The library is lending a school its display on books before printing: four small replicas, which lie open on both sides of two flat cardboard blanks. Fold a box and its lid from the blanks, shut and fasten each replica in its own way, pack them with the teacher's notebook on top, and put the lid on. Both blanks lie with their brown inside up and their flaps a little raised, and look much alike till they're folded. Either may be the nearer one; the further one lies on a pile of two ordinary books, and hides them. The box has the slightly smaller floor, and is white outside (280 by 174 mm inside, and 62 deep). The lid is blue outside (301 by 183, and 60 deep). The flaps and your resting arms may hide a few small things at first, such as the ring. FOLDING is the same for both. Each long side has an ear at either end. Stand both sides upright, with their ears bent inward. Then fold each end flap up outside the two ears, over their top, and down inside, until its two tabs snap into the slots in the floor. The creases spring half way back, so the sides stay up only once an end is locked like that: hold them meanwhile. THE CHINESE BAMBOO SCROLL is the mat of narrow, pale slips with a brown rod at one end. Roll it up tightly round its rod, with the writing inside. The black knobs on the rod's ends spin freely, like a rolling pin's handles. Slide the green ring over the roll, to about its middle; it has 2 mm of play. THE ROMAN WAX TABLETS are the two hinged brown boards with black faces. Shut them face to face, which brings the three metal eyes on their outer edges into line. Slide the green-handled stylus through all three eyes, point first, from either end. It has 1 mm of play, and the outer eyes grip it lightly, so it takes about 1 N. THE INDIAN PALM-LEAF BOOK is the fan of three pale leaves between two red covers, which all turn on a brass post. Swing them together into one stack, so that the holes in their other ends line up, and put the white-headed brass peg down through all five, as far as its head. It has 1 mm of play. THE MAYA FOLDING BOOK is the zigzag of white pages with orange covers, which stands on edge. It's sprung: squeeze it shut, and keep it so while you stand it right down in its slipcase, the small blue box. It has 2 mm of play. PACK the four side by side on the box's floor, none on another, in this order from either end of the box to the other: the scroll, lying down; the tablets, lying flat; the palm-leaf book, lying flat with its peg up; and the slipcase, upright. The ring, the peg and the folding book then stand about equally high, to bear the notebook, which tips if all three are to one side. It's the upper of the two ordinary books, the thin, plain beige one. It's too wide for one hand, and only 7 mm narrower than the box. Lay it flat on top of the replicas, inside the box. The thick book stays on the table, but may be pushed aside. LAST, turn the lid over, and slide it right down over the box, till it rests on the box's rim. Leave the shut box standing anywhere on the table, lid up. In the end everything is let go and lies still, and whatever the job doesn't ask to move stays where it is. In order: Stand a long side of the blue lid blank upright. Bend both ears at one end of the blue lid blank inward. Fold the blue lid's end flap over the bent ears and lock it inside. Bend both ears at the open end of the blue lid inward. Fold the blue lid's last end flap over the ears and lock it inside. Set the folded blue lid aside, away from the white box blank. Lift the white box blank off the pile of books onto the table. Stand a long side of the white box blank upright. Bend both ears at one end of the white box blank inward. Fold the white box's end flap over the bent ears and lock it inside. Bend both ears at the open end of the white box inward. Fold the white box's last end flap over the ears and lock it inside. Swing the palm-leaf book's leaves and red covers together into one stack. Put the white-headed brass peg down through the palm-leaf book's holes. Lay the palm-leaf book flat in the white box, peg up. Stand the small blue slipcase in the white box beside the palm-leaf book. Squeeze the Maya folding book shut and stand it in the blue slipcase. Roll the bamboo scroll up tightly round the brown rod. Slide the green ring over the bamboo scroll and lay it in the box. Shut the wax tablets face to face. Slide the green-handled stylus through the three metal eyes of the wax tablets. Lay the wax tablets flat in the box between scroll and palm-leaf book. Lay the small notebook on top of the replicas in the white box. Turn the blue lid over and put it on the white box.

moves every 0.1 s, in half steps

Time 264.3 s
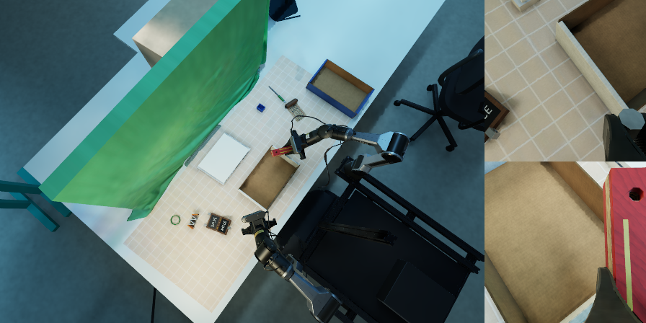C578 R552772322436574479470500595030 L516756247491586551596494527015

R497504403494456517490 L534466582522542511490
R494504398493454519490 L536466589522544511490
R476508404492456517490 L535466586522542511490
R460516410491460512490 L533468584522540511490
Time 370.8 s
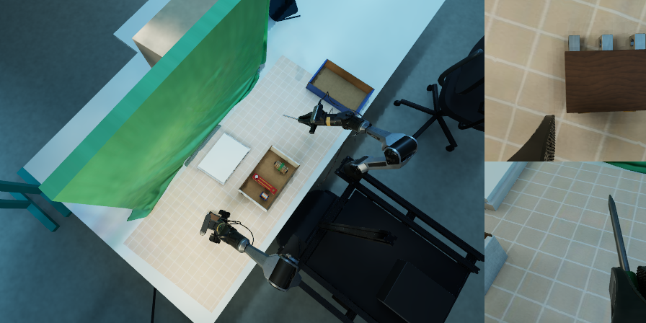C578 R572769364422557525530501595011 L469791236472595510534501594096

L462560513
L457564516
L464546512503498505500
L475530508502498507500
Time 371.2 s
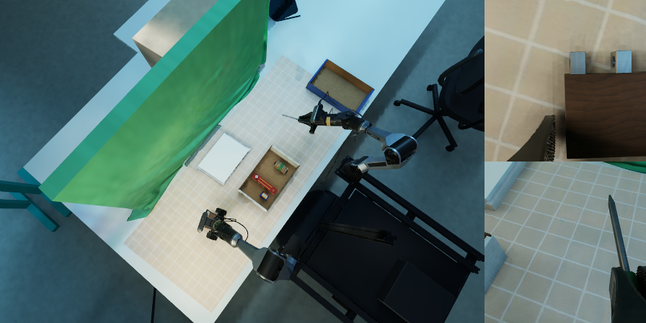C578 R572769364422557525531500595011 L464801238473596509534501594096

L485512505502498507500
L489502504
L492500500501500504460
L494500499500500502460
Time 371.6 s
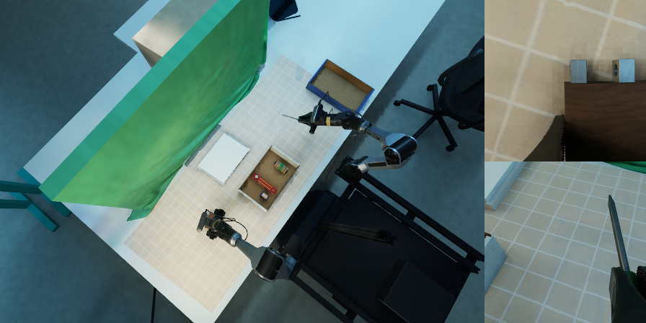C578 R572769364422557525531500595011 L463802238471595510533500594080

L494500499500500502460
L496500499500500502460
L496500499500500502460
L496500501500500502460
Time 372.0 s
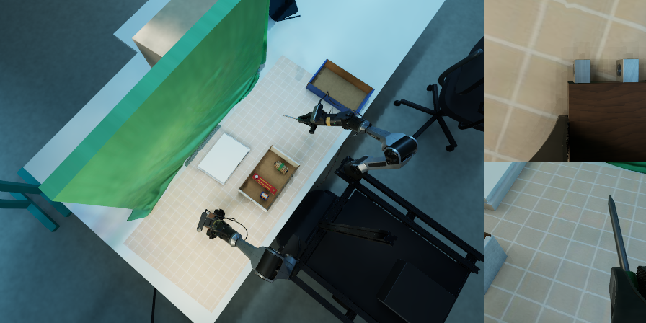C578 R572769364422557525531500595011 L463802238471595510533500594078

L498470501504500509490
L498438501509502514490
L498414501512502519490
L500426502510502517490
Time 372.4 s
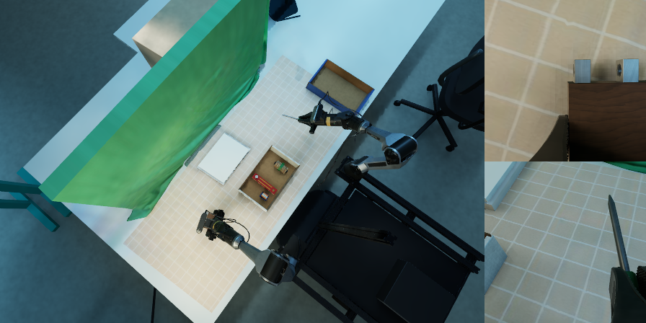C578 R572769364422557525531500595011 L462795238465593513533499594078

L511426507508506516490
L520422509509510514490
L528410513508512516490
L524432512507510512490
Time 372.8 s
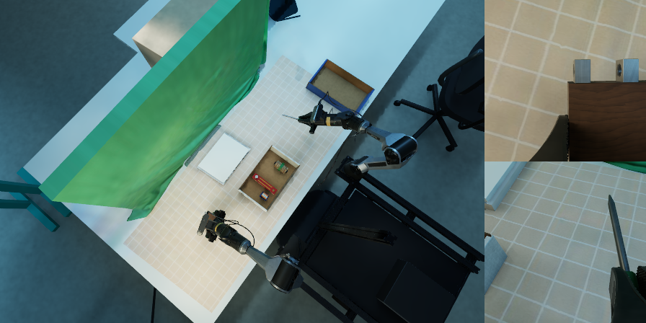C578 R572769364422557525531500595011 L463783239457588518536499593078

L542448520506516508490
L561456529503522505490
L576450537502528507490
L557460528503520505490
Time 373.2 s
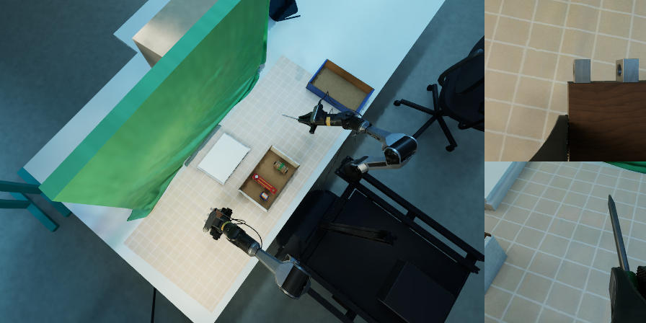C578 R572769364422557525531500595011 L469777242456587523545499589078

R501502469500498502490 L561474527501522502490
R502502439500494502490 L573484532500526498490
R501502418501492504490 L589486540500532498490
R497500409503488505490 L591488542500534498490
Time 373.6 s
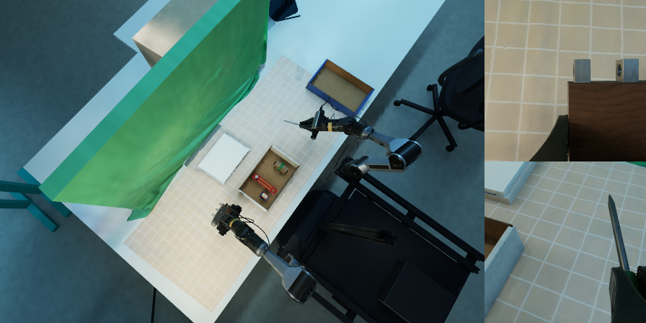C578 R573770355421557523528501596011 L480774248459586530559500581078

R497498409503486505490 L591490542499534498490
R499498411503486505490 L587492539499534498490
R499498409502482507490 L586492537499534498490
R499498409504480507490 L586492535499534498490
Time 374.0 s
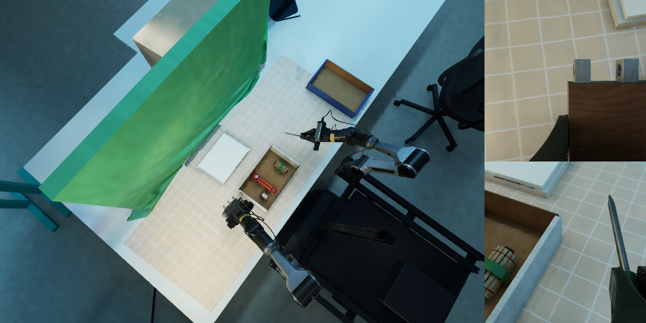C578 R573769340418554517520500598011 L493773255466587535573501569078

R499498409504480507490 L586492535499534498490
R497498409502478507490 L584492535499534498490
R497500409502476507490 L582492534499534498490
R497500409501474506490 L583494532499534496490
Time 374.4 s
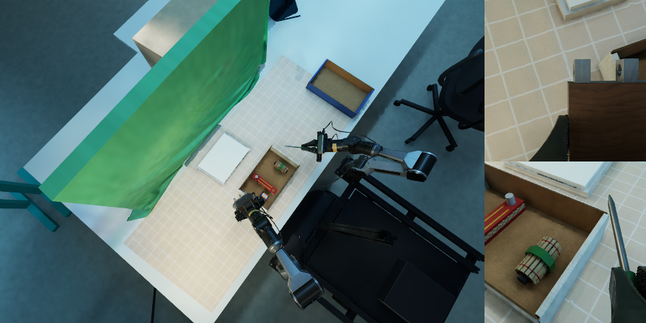C578 R573769325414551507507498600011 L505773261473588540584501554078

R491502407501472504490 L582494534499534496490
R485502408500470502490 L584492537499536496490
R482504413498470500490 L579492538499534498490
R461506429497474497490 L575492549499534498490
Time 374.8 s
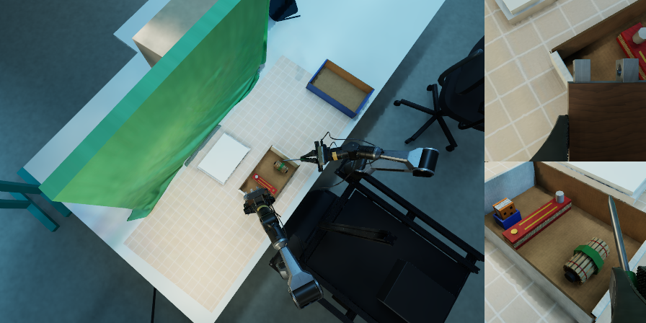C578 R572769312414550495493498600011 L515773266481589542592501539078

R442510443496478493490 L570494558499534498490
R431510455496482491490 L564496561499532498490
R447506471498488493490 L547496542499522498490
R469502484499492498490 L529498540499514498490
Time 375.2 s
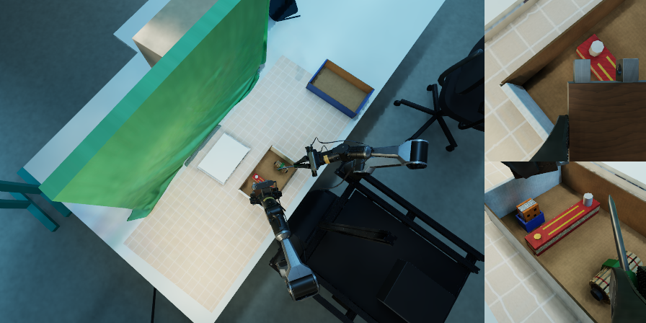C578 R564772304417554484482501598011 L524773276488589543597501523078

R485500492 L517500539501510496490
R491498494 L511500542500508498490
R492498492 L512498538500506498490
R492498492 L511496533
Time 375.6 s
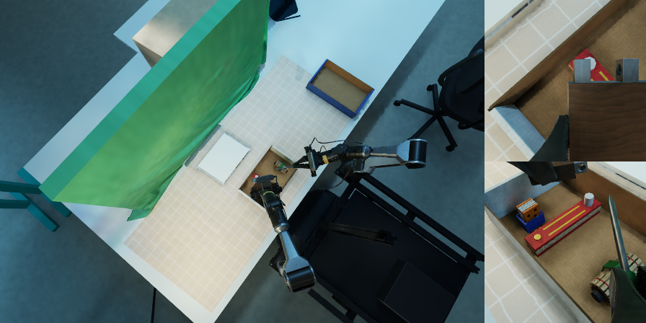C578 R563772304418555484481501598012 L525774282490590543598501520078

R493498494 L510496525
R495496495 L509496521500504498490
R497496495 L509494521
R499498498 L507494520
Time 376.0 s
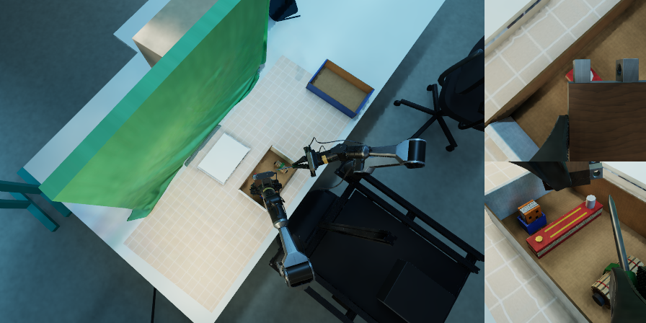C578 R562772304418554483480501598012 L525775285491590543598501519078

L510496519
L509496513
L509494506
L508492502
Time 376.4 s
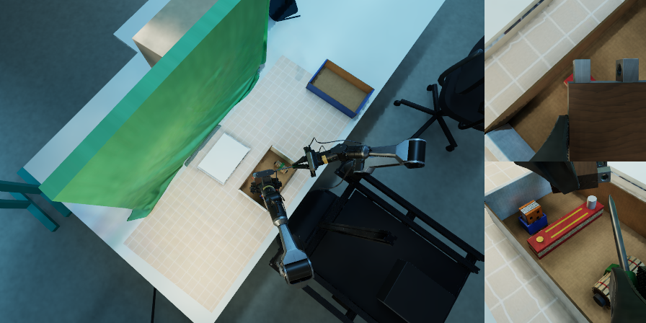C578 R562772304418554483480501598012 L525775287491590543598501518078

L508492502
L508492502
L508492502
L508492502
L506494501
L504494501
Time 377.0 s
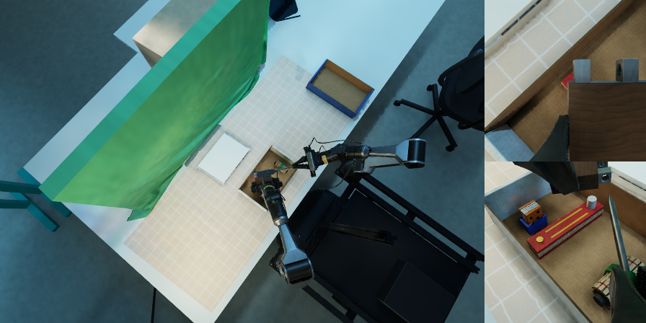C578 R562772304418554483480501598012 L526775287492590543598501518078

L502496500
L502496500
L502496500
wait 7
L508502502500502498490
L513504505
L517506506501502496490
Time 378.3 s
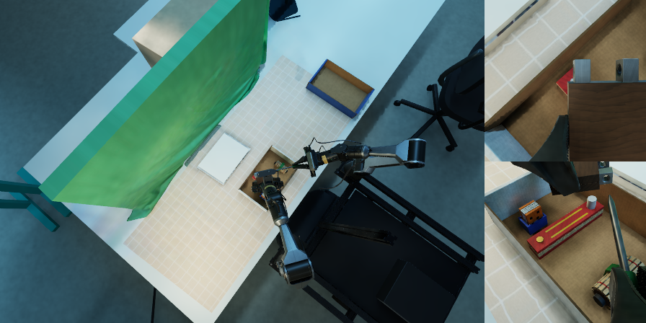C578 R562772304418554483480501598012 L528775287493590543598499517078

L511506505
L511508505
L513510505501500496490
L515512506
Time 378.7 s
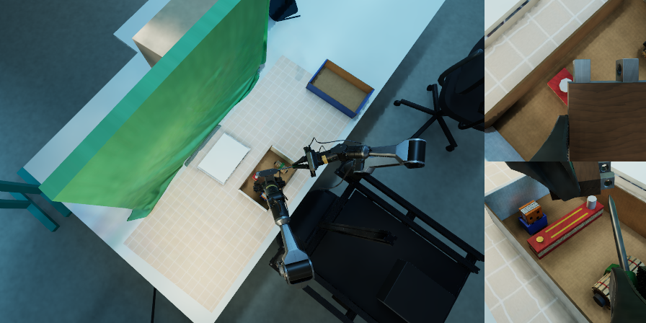C578 R562772304418554483480501598012 L530774288495590544599498517078

L513512507
L509512504
L503512503
L500514502
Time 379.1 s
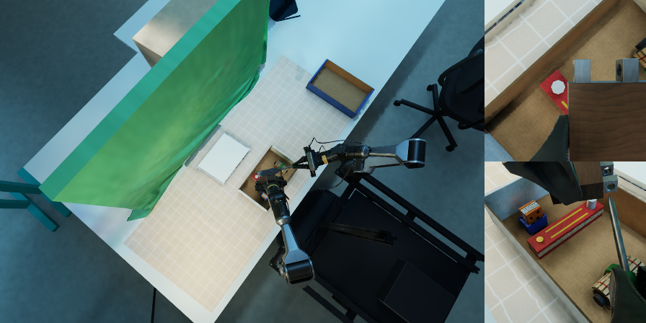C578 R562772304418554483480501598012 L532774289496589544598496517078

L498514501
L498514500
L498514500
L498514500
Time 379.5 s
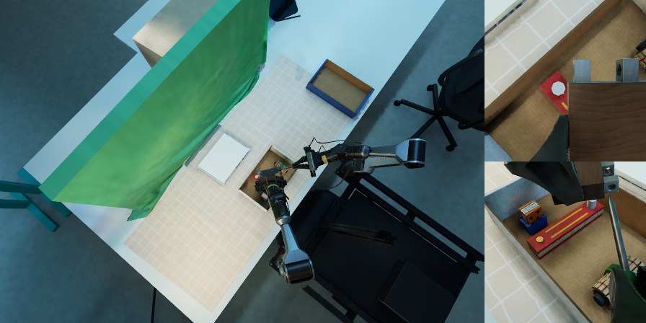C578 R562772304418554483480501598012 L531775289495589545598496517078

L498510500
L499506498
hold
hold
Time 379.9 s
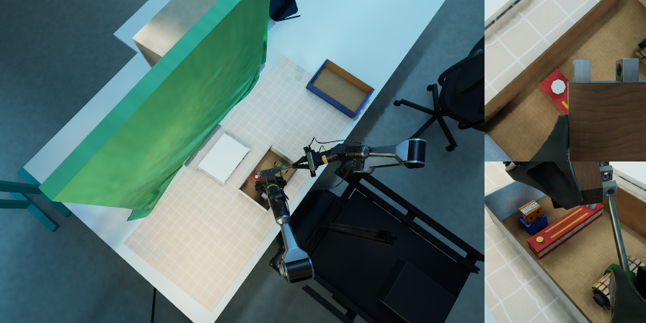C578 R562772304418554483480501598012 L532776289496590544598496517078

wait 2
L506498501500502500490
L512498503
L520498503
L524498504
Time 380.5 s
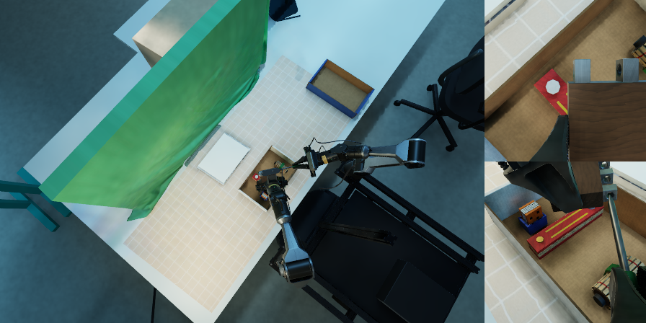C578 R562772304418554483480501598012 L533776289496590544599496517078

L522500503
L520500503
L522500503
L528500505
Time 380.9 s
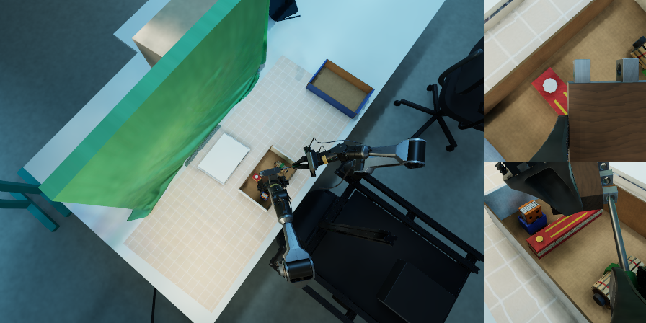C578 R562772304418554483480501598012 L534776289494590544598497519078

L532500506
L534498506
L532498506500506498490
L532498506501508496490
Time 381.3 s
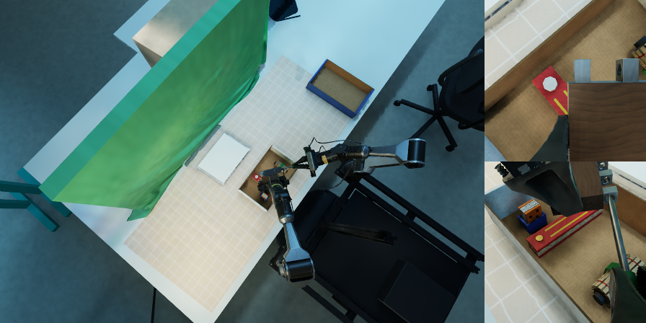C578 R562772304418555483480501598012 L534776289493590543598498521078

L532498506501508496490
L530498505501508496490
L530498505501508496490
L532498506501508496490
L530498505500508498490
L528498505500508498490
R498496500 L525496506502508499490
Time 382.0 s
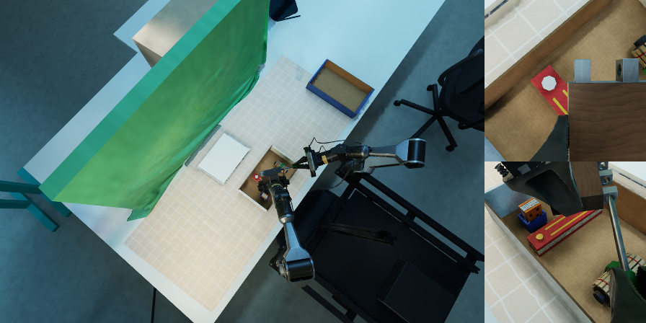C578 R563772304418555483480501598012 L535777289493590543598498521078

R496494499 L525496506502508499490
R496496499 L525496506502508499490
R496496499 L525494506502508499490
R496496499 L525494506502508499490
R496494499 L525496506502508499490
R496494499 L525496506502508499490
R496496499 L525494506502508499490
R496494499 L525494506502508499490
R496494499 L514494503502508499490
R496494499 L504494501502508499490
R496494499 L498494501502508499490
R496494501 L492494500502506499490
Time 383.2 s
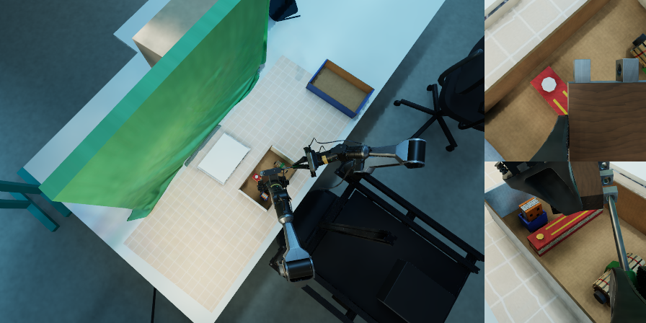C578 R563772304418555483480501598012 L534777289495590543598497518078

R498496501 L488494499
R498496501 L484494498
R498496501 L484494498
L484490496
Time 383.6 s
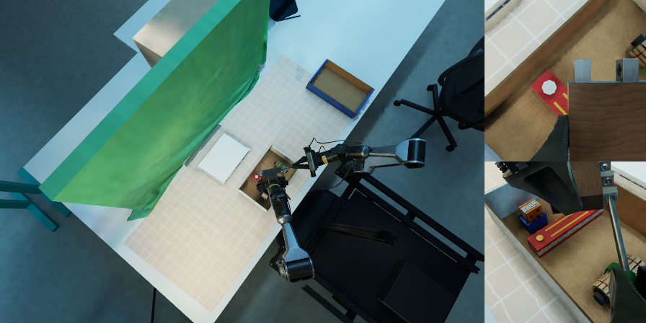C578 R562772304418555483480501598012 L534776289496590544599496516078

L483484494
L485486494
L485486494
L485488494
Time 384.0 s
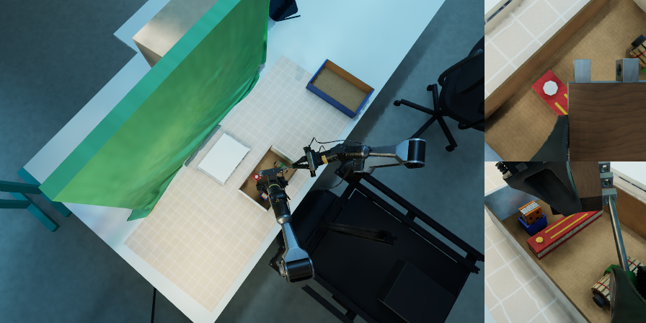C578 R562771304418554483480501598012 L533776289497590544599496515078

L485488494
L487488495
L487488495
L487488495
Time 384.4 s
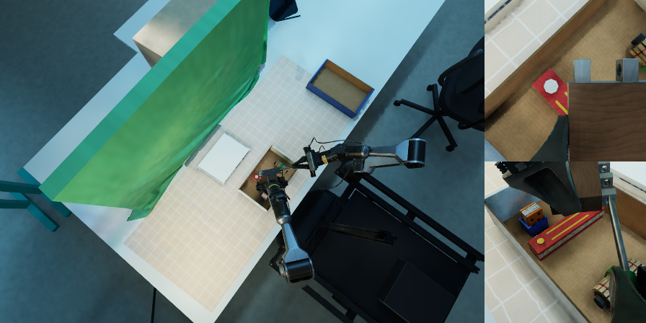C578 R562771304417554482480501598012 L533776289497590544599496515078

R502504500 L488492497
R504504501 L490494500
R504504501 L493496502
R502504500 L496498501
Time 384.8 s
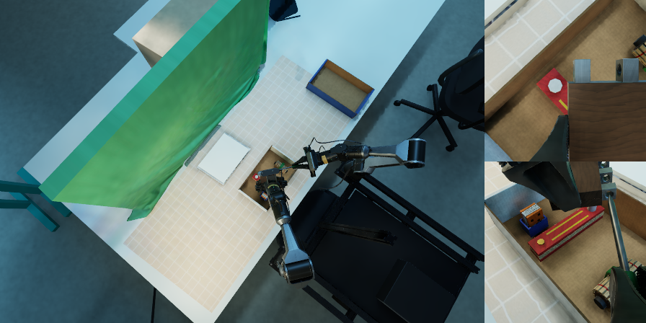C578 R562771303417554482480501598012 L532775288496590544599496516078

R502504500
R501504502
R501504502
R501504502 L500498498
R502504500 L502496499
R502504500 L509498498
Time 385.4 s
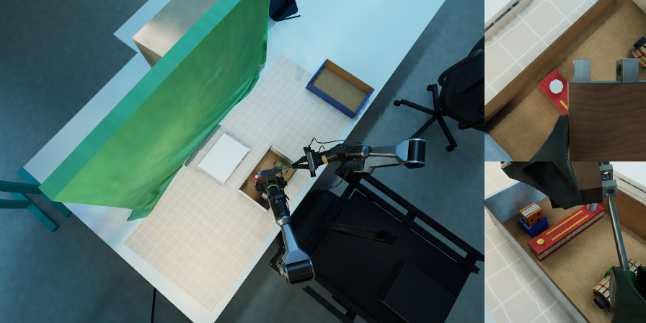C578 R562771304417554482480501598012 L532774288496590544599496516078

R502504500 L515500499
L520500501
L522502501
L516502500
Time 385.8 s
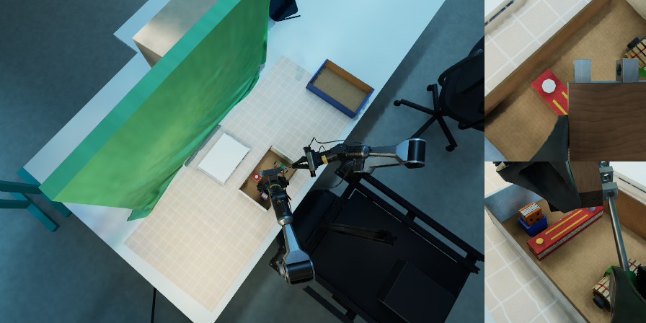C578 R562771304417554483480501598012 L534774289496590544598496517078

L518502502
L520502503
L520502503
L516502502
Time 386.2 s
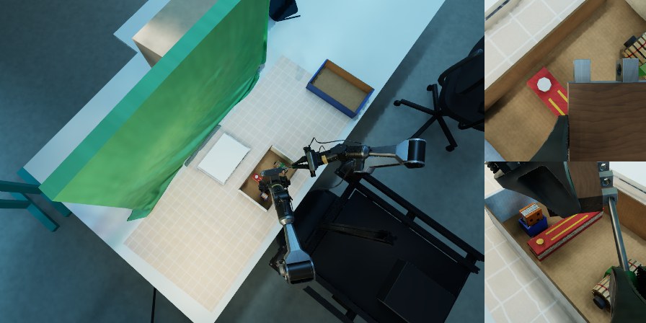C578 R562771304417554483480501598012 L536774289496590544598496517078

L512502503
L510502502
L510502502
L510502502
L510502502
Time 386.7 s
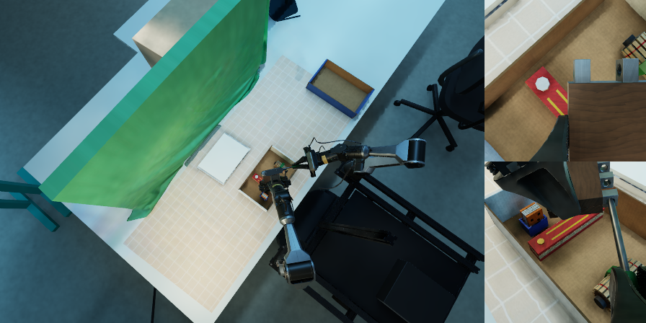C578 R562771303417554482480501598012 L536774289496590544598497517078

L508500502
L503500503
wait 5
L509500504
L516502504
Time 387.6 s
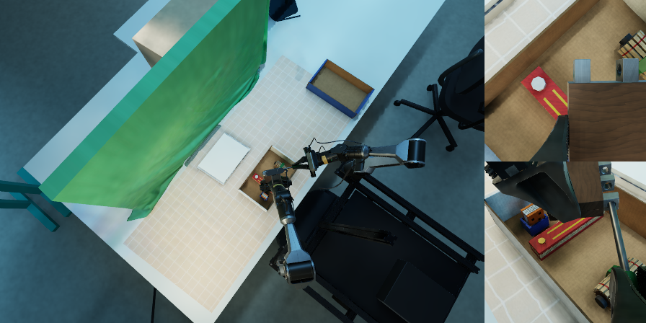C578 R562771303418554482480501598012 L538774289496590544599496516078

L519502505
L516502504
L510502502
L508502500
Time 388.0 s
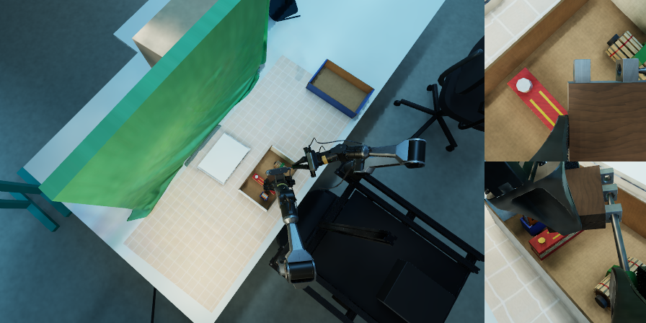C578 R562771303418554482480501598011 L541774290496590544599496516078

L508504500
L508504500
L504502499
L498502500
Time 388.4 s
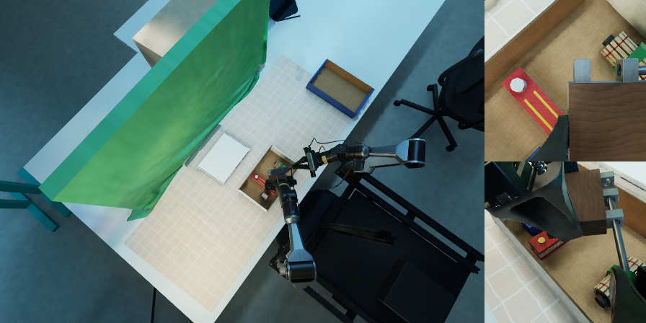C578 R562771303418554482480501598011 L543775290496590544599496517078

hold
L496502499
L496502499
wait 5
L506502499
L514502501
L520502503
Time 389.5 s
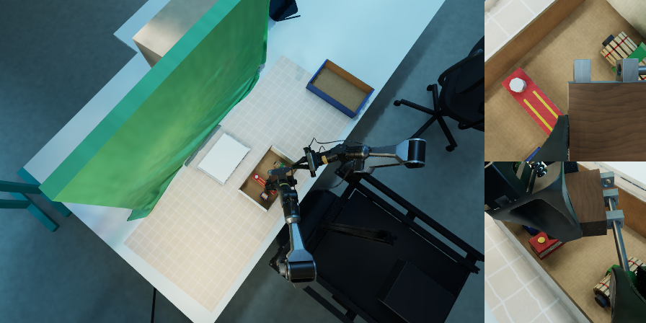C578 R562771303418554482480501598011 L543775290495590544598497517078

L524502504
L522502503
R498496500 L524500504
R498496500 L528500505
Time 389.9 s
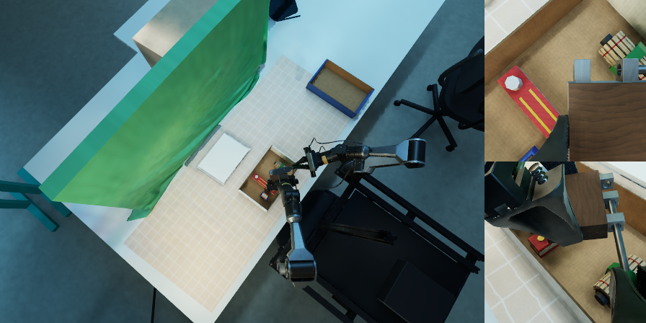C578 R562772303418555483480501598011 L545775290494590544598498519078

R498496500 L530500503
R498494500 L528498503
R496494499 L524498504
R496494499 L520498503
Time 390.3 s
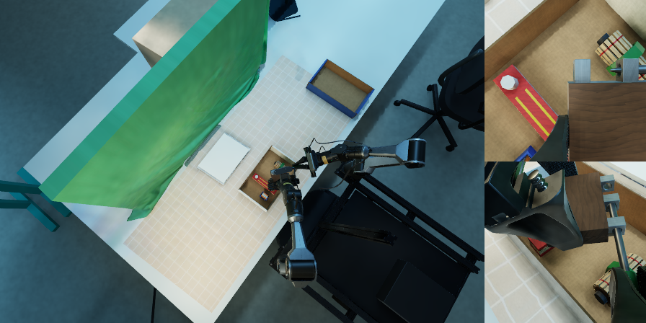C578 R562772303418555483480501598012 L546775290493590544598498519078

R496494499 L518498502
R496494499 L518498502
R496494499 L518498502
R496494499 L518498502
R498496500 L516498502
R498496500 L514498501
R496496499 L514498501
R496496499 L512498501
R498496500 L512498501
R498496500 L510498500
R496496499 L510498500
R498496500 L510498500
R498496500 L510498500
R498496500 L510498500
R496496499 L508498500
R496496499 L508498500
R498496500 L508498500
R498496500 L508498500
R498496500 L508498500
R496496499 L508498500
R498496500 L508498500
R498496500 L506498499
R498496500 L506498499
R498496500 L506498499
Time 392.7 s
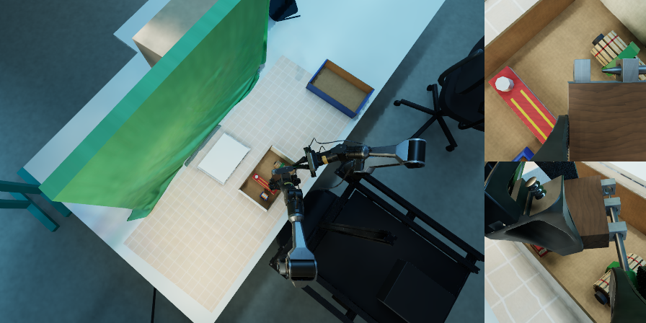C578 R562772303418555483480501598012 L547775291494590544598498518078

R498496500 L506498499
R498496500 L504500499
R498496500
R498496500
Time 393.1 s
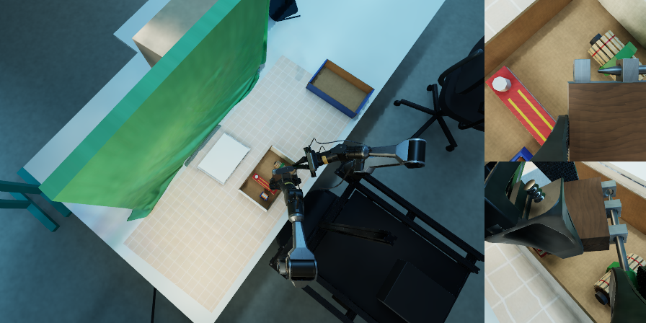C578 R562772303418555482480502598012 L548775291495590544598497518078

R498496500
L508500500
L514500501
L520500503
L524500504
L522500503
